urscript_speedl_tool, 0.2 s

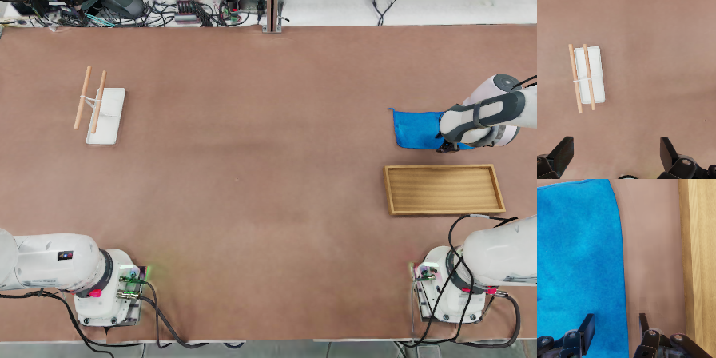R 611 1028 498, 0 100 0, -5 0 -100, 47. L -463 554 583, -1 100 -2, 100 0 -9, 84. Camera 1049, 0 94 33, 100 0 0

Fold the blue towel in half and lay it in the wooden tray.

speedl(in_tool([-0.001, 0.003, 0.027, 0.00, 0.00, 0.00]), a=5) # right
rq_move(111) # right
speedl(in_tool([0.000, 0.000, 0.000, 0.00, 0.00, 0.00]), a=5) # left
rq_move(0) # left
